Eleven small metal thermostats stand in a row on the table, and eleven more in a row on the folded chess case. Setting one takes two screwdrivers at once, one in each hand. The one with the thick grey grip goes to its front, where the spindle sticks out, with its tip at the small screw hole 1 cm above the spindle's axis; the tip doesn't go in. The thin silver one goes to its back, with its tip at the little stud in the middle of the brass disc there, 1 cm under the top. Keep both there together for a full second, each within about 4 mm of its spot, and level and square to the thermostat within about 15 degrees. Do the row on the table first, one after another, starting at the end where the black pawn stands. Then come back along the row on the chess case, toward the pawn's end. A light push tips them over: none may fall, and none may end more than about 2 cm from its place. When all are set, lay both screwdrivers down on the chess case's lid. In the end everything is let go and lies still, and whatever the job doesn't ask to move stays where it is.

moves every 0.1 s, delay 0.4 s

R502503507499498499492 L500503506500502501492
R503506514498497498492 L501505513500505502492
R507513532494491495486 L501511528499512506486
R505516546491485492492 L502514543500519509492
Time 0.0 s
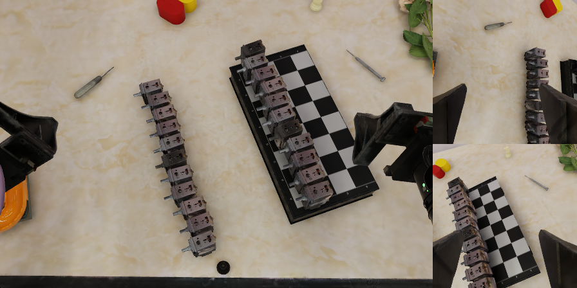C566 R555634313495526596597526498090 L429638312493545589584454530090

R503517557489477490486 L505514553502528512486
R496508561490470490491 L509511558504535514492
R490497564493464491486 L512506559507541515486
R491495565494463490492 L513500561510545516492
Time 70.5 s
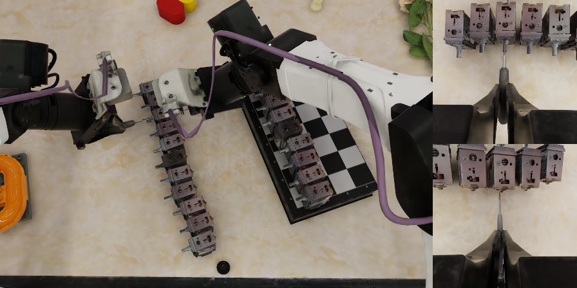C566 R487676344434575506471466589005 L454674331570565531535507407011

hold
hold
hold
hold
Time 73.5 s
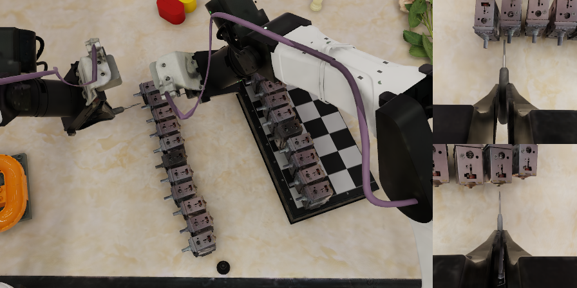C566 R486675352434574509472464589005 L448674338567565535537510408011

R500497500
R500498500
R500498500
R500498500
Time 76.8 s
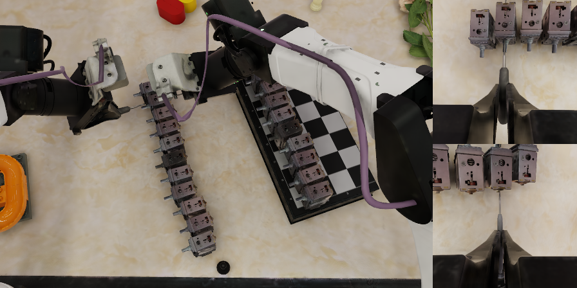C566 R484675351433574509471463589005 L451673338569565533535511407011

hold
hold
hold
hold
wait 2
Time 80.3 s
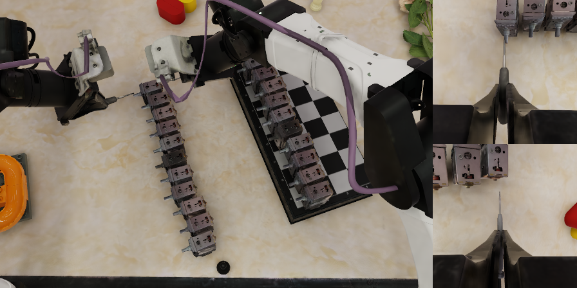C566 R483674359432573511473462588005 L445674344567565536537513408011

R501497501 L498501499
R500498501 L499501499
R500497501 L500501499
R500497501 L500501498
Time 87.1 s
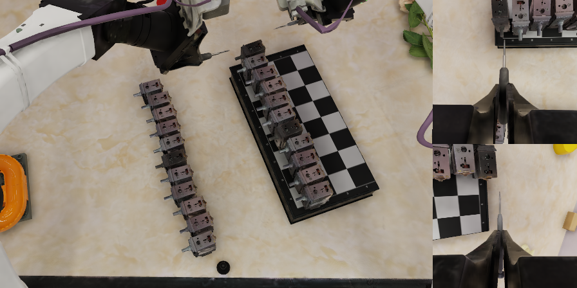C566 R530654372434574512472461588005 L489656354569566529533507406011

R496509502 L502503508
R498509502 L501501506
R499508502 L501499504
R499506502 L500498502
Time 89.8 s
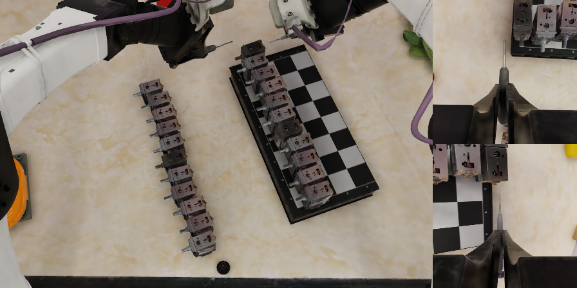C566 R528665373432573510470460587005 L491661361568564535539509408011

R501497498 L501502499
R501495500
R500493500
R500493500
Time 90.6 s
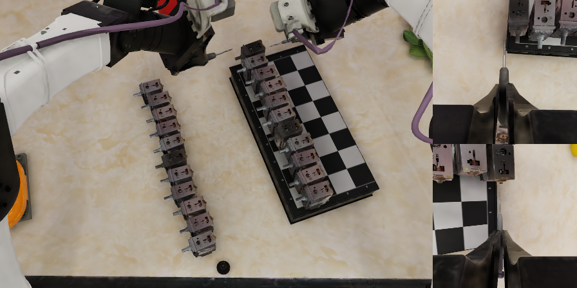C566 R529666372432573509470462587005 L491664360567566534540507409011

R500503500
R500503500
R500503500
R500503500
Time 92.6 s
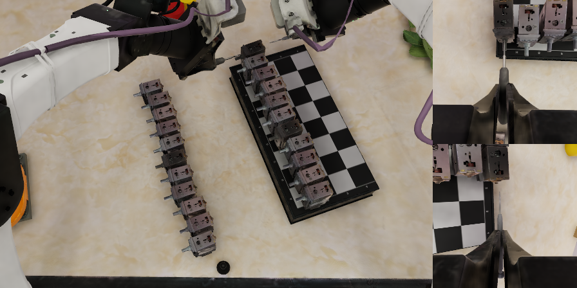C566 R529665372432572510472461588005 L494665357568566532537507407011

R496500498 L501497501
L501497501
L501497501
R502497501 L501497501
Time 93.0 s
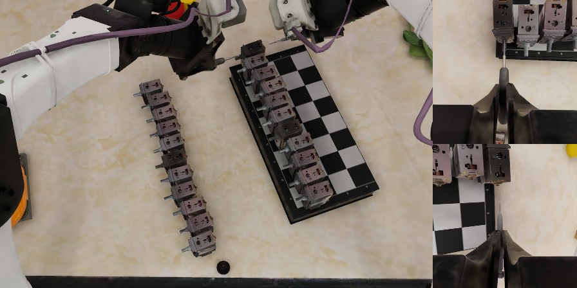C566 R528665372432572510471461587005 L494665357568566532537507407011

R502497501 L500497501
R502497501 L500497501
R502497501 L500497501
R502497501 L500497501
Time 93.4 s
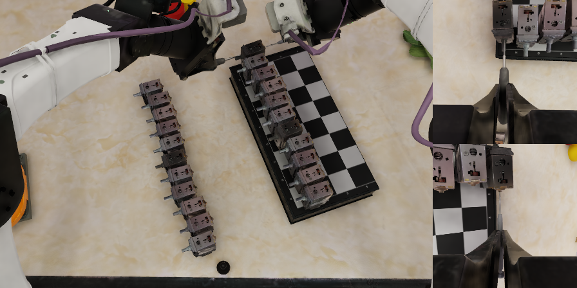C566 R527666371432572509470461587005 L495665357568566532537508407011

R501497501 L500497501
R501497501 L500497501
R501497501 L500497501
R501498501 L501498501
R501499501 L501498501
L500498501
L500498501
L500498501
L500498501
L500498501
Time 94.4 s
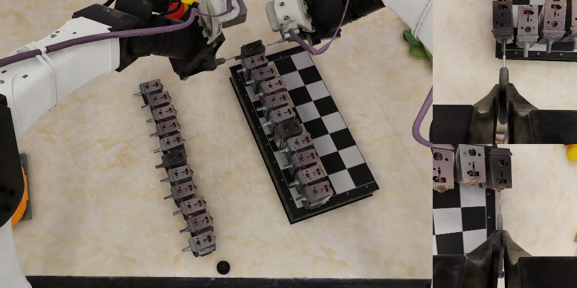C566 R527665371432572509470461587005 L495664357568566532537508407011

L500498501
L500498501
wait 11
R504500501 L492496498497503501490
R507500502 L483493496495504501490
R510500497 L481493491493504501490
R512500492499500499496 L479500486492503501490
R510500485498500499496 L485508480492500501490
R508502478497500499496 L493507477493499499490
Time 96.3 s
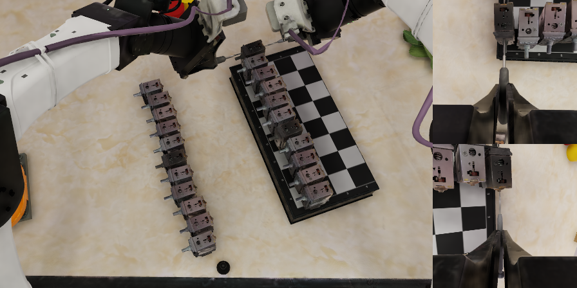C566 R527665371432572509470461587005 L495663358568566532536508407011

R503504478497499499496 L500509479496497498490
R500505483 L505513484497496497490
R498505491 L506513490498497498490
R499507495 L506511493
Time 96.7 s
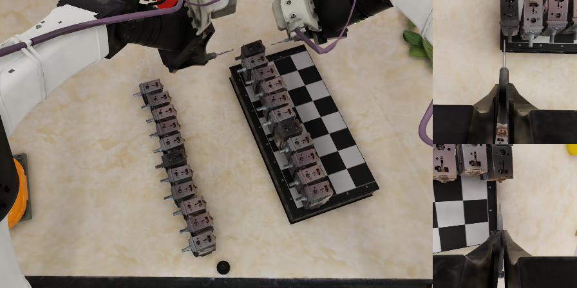C566 R530664370432573510472461588005 L491661357568567530536505407011

R499507496 L503507494
R499507495 L500508494
R499507495 L499509493
R499507495 L499510493
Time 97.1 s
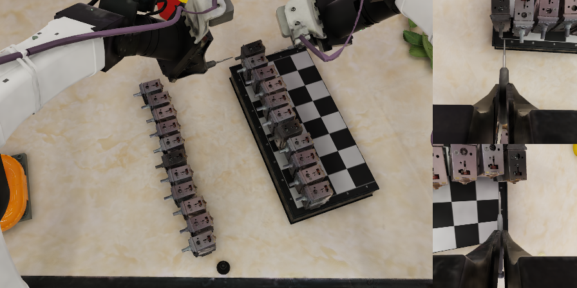C566 R531663367432573510472462588005 L491662354569566531539503408011

R499506495 L499509493
R498503497 L500505495
R498501498 L500501498
R498500499
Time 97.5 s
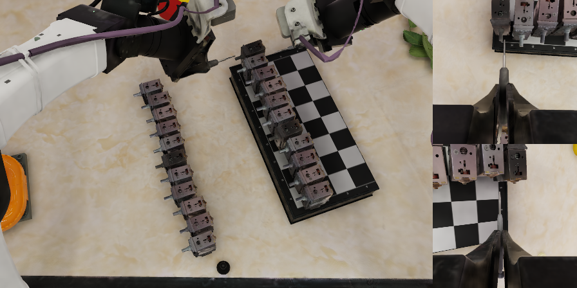C566 R531664366432573509472463588005 L491663354569565531539503408011

hold
hold
hold
hold
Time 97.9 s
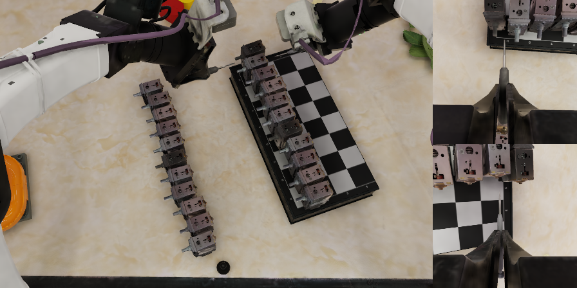C566 R531665366433573508472464589005 L491665353568567530539501408011

hold
R498499500 L502500498
R497500499500499499496 L506500497501501500490
R495500498 L509500495501502500490
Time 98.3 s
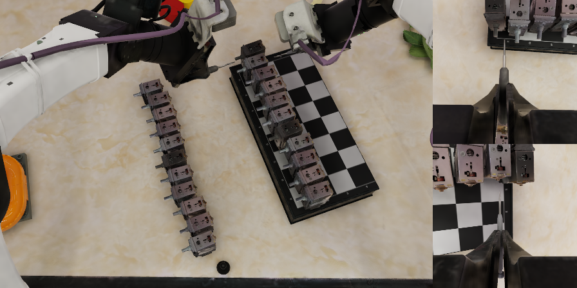C566 R531665365433573508471464589005 L491664353568567531539502408011

R495500498 L511499495501503499490
R496500498 L510498495
R497499499500499500496 L508499497
L506499497
L505499498501501500490
L503499499
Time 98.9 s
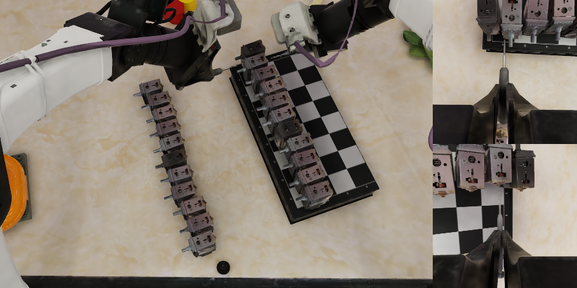C566 R529665365433574508470464588005 L494664351569566530538502407011

L502499499
hold
hold
hold
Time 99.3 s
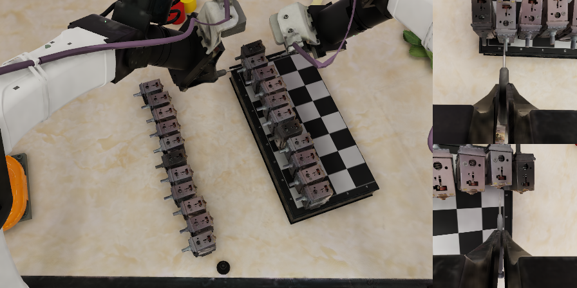C566 R529665365433574507470464588005 L495664351569566529537503407011

hold
hold
hold
hold
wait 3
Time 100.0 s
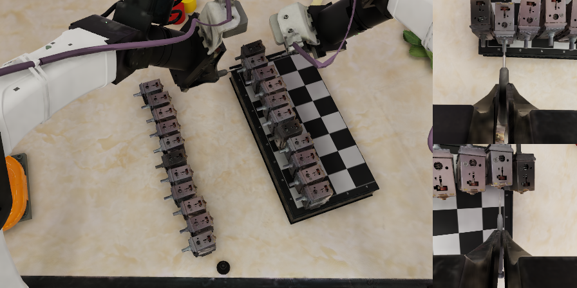C566 R529665364433574507470464588005 L495664351569566530537503407011

hold
hold
hold
hold
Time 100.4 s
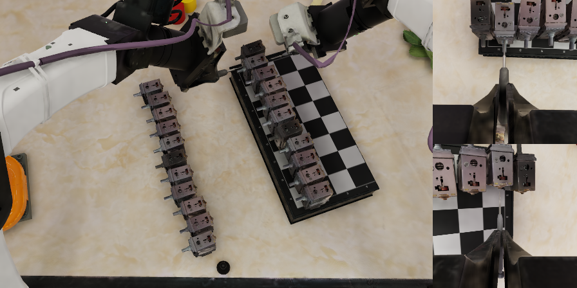C566 R529665364433574507470464588005 L495664351569566530537503407011

R498502499
R498502499
R498502499
R498503499499500500496
R499503499
R499503499
R499503500
R500502500
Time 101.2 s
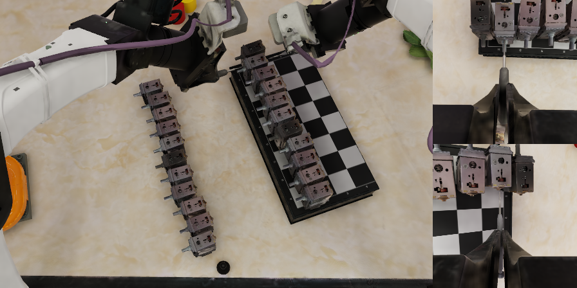C566 R528665364433574507469464588005 L495664351569566530537503407011

R500502500
R500502500
R500502500
R500502500
R500502500
R500502500
R500502500
R500502500
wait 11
R506500502 L494497499497502500490
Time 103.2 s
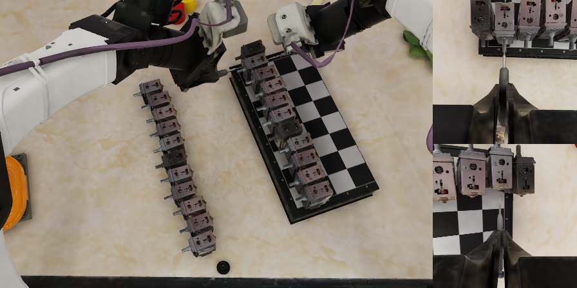C566 R528665364433574507469464588005 L495664351569566530537503407011

R511500503 L487493497496504501490
R515500499 L485493495494503501490
R518499494500501500496 L486490493493503500490
R518498487499501500496 L492491494494500498490
R516499479497501499496 L498492493495498497490
R511492481 L506494495498496496490
R508484486 L512499496499495495490
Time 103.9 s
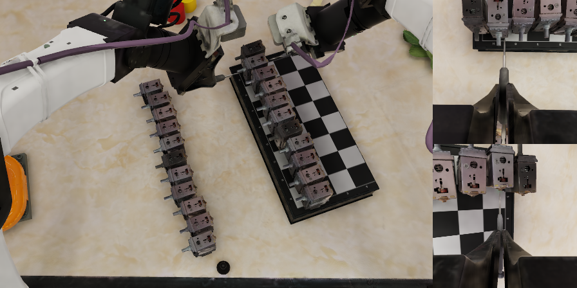C566 R529666365433574507470465588005 L494665348568568526535501406011

R507481492503500501496 L510502498500495496490
R506484493503500501496 L508502500500496497490
R506488495 L504498503500497498490
R505489494 L500496505501497499490
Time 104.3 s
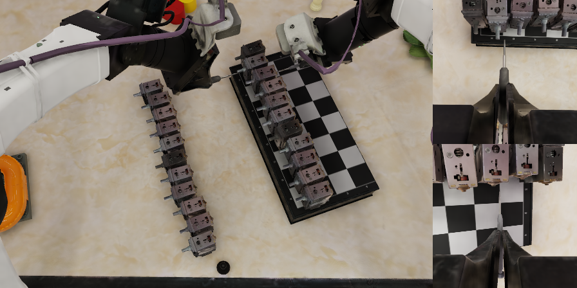C566 R532670361434575504471470591005 L493664347569568525536498407011

R505488495 L500496504
R505488495 L499497504
R504488497 L500497503
R503490499 L500497502
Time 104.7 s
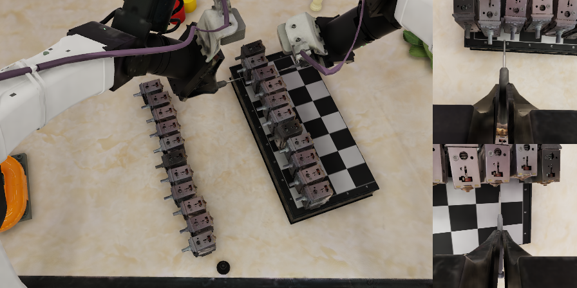C566 R532668360434575504471469591005 L495665346569567526538497408011

R501496499 L500498501
R499502498 L500498501
R499504498 L500498501
R499503498
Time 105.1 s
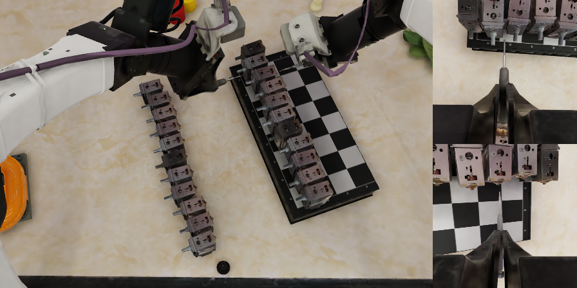C566 R533666359434575506471468590005 L495665347569567528539497408011

R499503499
R499503499
R500503499
R500503499
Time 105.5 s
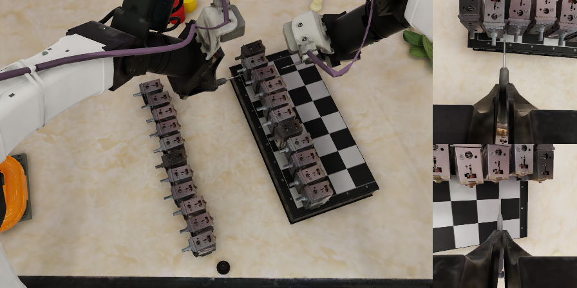C566 R534665359433574506471466590005 L495664347569567528540497408011

R500503499
R500503499
R500503500
R499502499 L503499499500501500490
R497502498499499499496 L506499498501502500490
R495502498 L509498496
R495502498500498499496 L511498495501503500490
R495502499 L512498495501503500490
R494502499 L511498496502503499490
R494502499 L509498498
R494502499 L507498499
R495502499 L506498499
R496502499 L504499499
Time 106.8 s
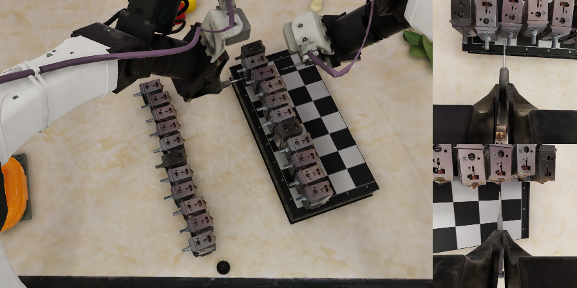C566 R534665358433574506471467590005 L497664345570567527538497408011

R496502500 L504499499
R496502500 L504499499
R497501500 L504499499
R498501501 L503499499
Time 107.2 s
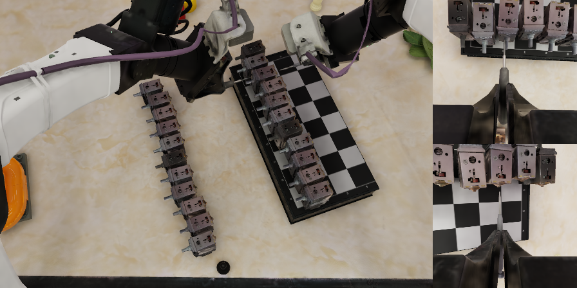C566 R533665358433574505470467590005 L498664345570566527537498407011

R500501502 L502500499
R501501502
R501501502
R501501502
R501501502
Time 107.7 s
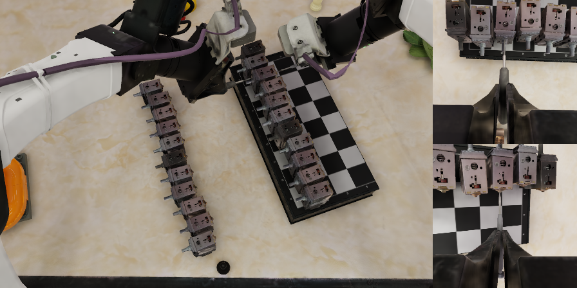C566 R532665358433574504469467589005 L499664345571566526537498407011

R501501502
R501501501
R501501501
hold
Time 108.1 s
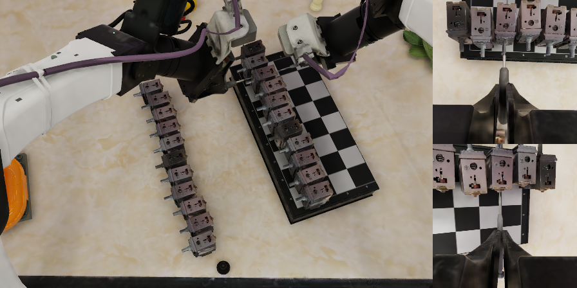C566 R531665358433574505469467589005 L499664345571565527537499407011

hold
hold
hold
hold
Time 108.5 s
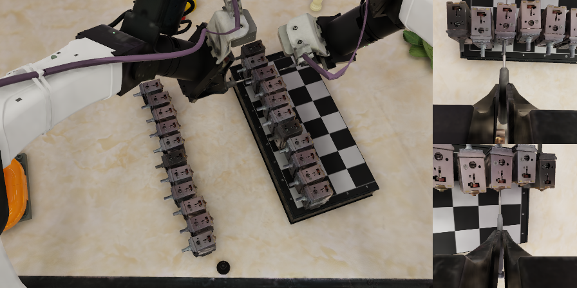C566 R532665358434575505469467589005 L499664345571565527537499407011

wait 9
R505499501 L494496499498502501490
R509499502 L487493498496504502490
R513500498500501500496 L485492494494503502490
R516500494499501500496 L487489492493503501490
R516500487497502500496 L492491492494500498490
R514500481496501500496 L498494490494498496490
R510497480497501500496 L506497493497497495490
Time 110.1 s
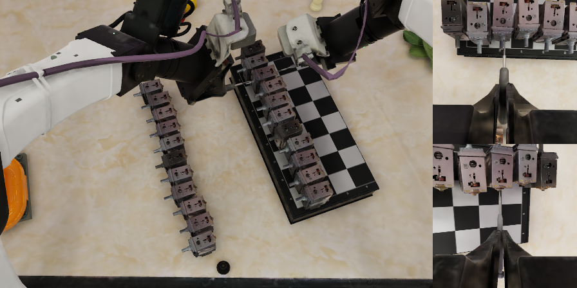C566 R532665358434575505469467589005 L498665343570567524535497407011

R507490484 L511504494498495495490
R505485489 L510505498499496496490
R504484493 L509503500500498497490
R504486494 L505499503
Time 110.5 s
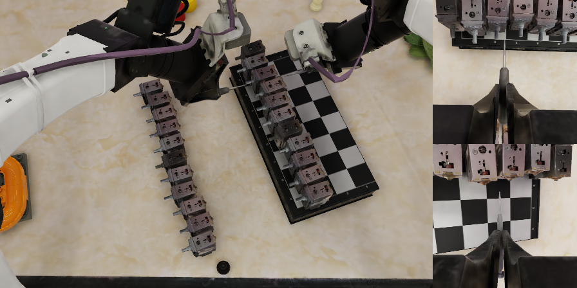C566 R535669356435576503470471591005 L496663341569569522536494407011

R504488495 L502498504
R504489495 L501500503
R504489495 L500500502
R503492497
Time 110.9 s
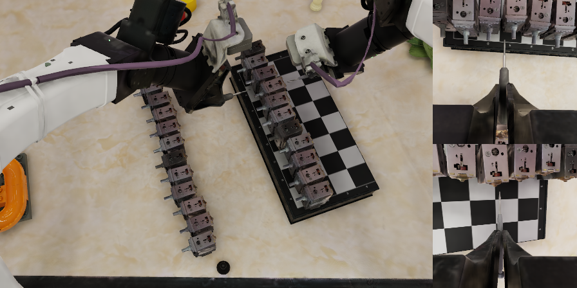C566 R536668354435576502470472591005 L498664339570567523538492408011

R502497498
R500501498
R499503498
R499503499
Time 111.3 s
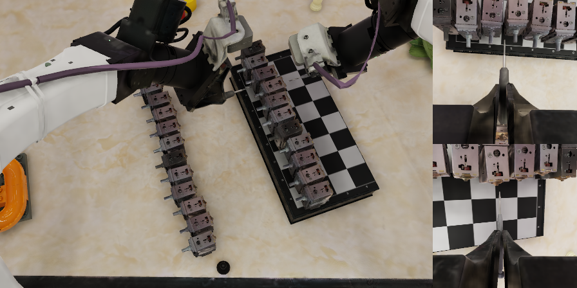C566 R536666353435575504471470591005 L498664340571566524539492408011

R499503499
R499503500
R499503500
R499502500
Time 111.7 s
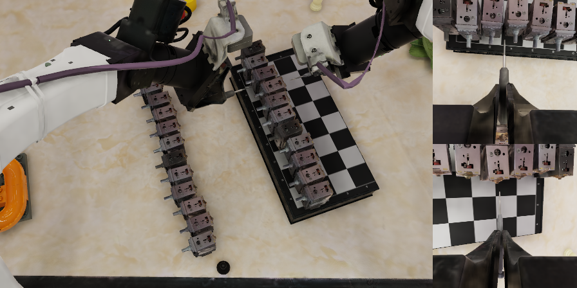C566 R537665353435575504471469591005 L498664340571566524539492408011

R499502500
R499502500
R499502500
R497502499499499500496 L504501498
R495501499 L507500497501501500490
R494501498499498499496 L509500496
R495501499 L511500495502502501490
R494501499 L511500494
R493501500 L510500495501502501490
R493501500 L507500497
R494501500501498499496 L505500498
R495501501 L504500499
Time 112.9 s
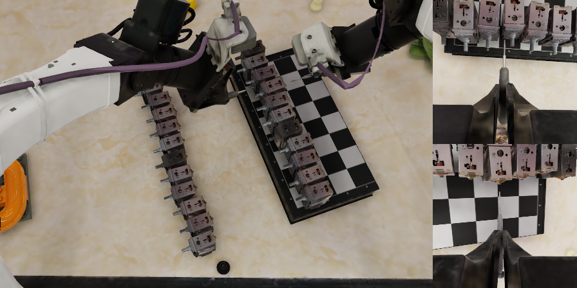C566 R537665352435576504471470591005 L500664339571566524538492408011

R496501501 L504500499
R496501501 L504500499
R496501501 L504500500
R496501501 L503500500
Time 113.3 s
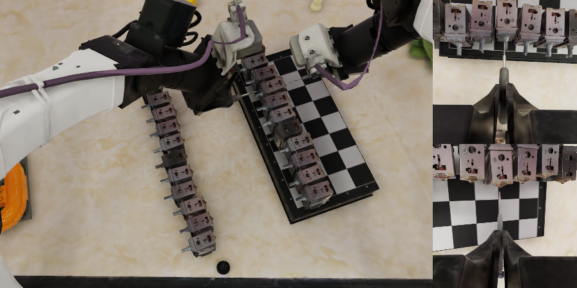C566 R536665352435576503470470591005 L501664338571566523537493407011

R498501502 L502500501
R500501503
R501501503
R502500503
R502500503
R502499503
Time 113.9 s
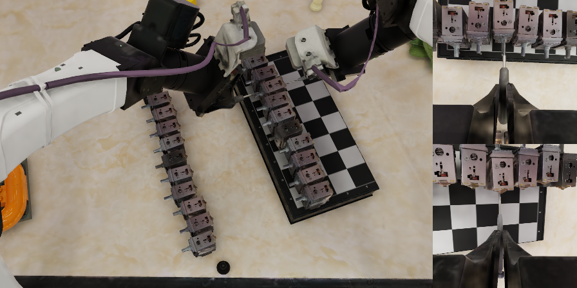C566 R534665351434575502468470590005 L502664338571566523537493407011

R501499503
R501499503
R501499503
R500498503
R500498502
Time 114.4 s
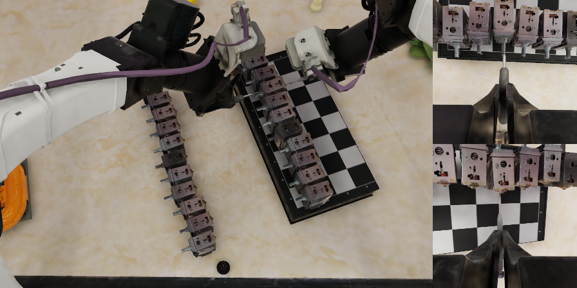C566 R535665351435576502468471590005 L502664338571566523537493407011

R500498502
hold
hold
hold
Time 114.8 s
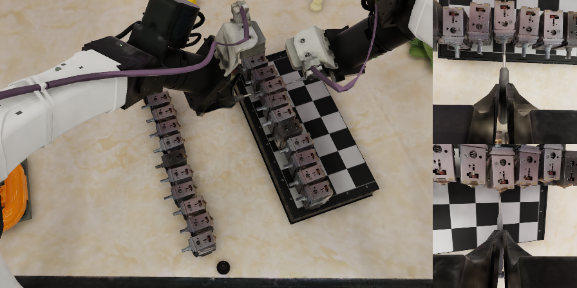C566 R535665352435576502468470590005 L502664338571566524537493407011

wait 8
R504500500 L492496498498503501490
R507500501 L485492496495505502490
R511500496499501500496 L482492492494505502490
R512500490498502500496 L480497487492504501490
R511501482496502500496 L483506482491501500490
R509502474495502500496 L490509478491498499490
R504499473495501500496 L496510479494497498490
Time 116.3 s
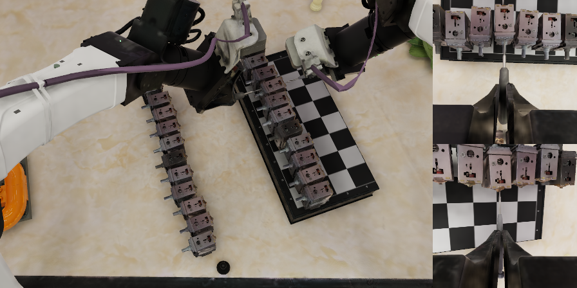C566 R535665352435576503468469590005 L502661339572566523535494407011

R501494478497501501496 L501510481496495497490
R500491485 L502500489500496496490
R501494487 L503494493502497496490
R501496488 L501490495502499497490
